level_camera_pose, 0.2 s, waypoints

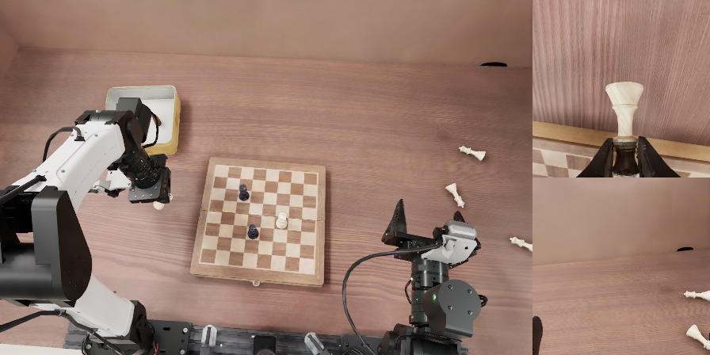R 291 621 222, 19 4 98, 98 7 -19, 96. L -223 732 298, 17 98 -9, -1 9 100, 16. Camera 809, 0 90 43, 100 0 0
R573655306519504598598507481096 L444683325517598491499509600016

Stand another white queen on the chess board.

L460673332554584494503505600001
